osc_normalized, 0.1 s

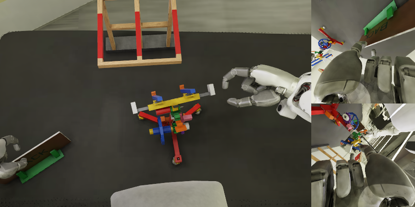R 462 -147 250, -25 83 -50, -96 -27 3, 29, tips -50 -72 197, -46 -107 197, -28 -73 100, -8 -77 94, 10 -85 84. L 305 415 143, 12 -22 -97, 80 59 -4, 27, tips -49 75 194, -48 111 192, -28 77 99, -7 79 94, 11 85 83. Camera 170 35 1015, 32 1 -95, 2 -100 0

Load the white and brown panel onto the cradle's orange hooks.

[0.000, 0.000, 0.000, 0.000, 0.000, 0.000, 0.33, 0.000, 0.000, 0.000, 0.000, 0.000, 0.000, 0.000, 0.000, 0.000, 0.000, 0.000, 0.000, 0.000, 0.000, 0.000, 0.000, -0.001, -0.013, 0.000, 0.000, 0.000, 0.45, 0.000, 0.000, 0.000, 0.000, 0.000, 0.000, 0.000, 0.000, 0.000, 0.000, 0.000, 0.000, 0.000, 0.000, 0.000]
